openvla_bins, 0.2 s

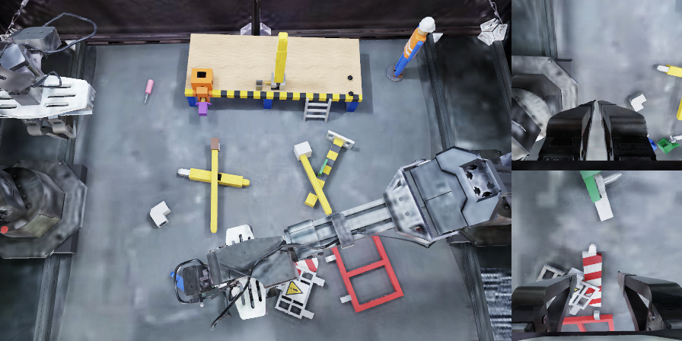R 16 192 717, 27 26 93, -18 -93 31, 46. L -314 -63 623, 0 31 95, 100 -5 2, 2. Camera 787, 0 -31 -95

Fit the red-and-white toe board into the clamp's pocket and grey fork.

129 129 133 128 128 129 187 128 128 128 128 128 128 3
